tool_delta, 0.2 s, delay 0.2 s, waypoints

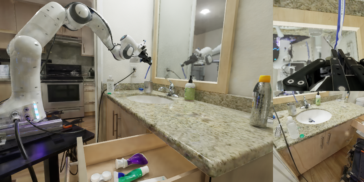R 122 -83 1241, 66 52 54, -62 -3 78, 7. Camera 192, 0 14 99, 100 -3 0

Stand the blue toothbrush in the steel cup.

R472539537494485493493
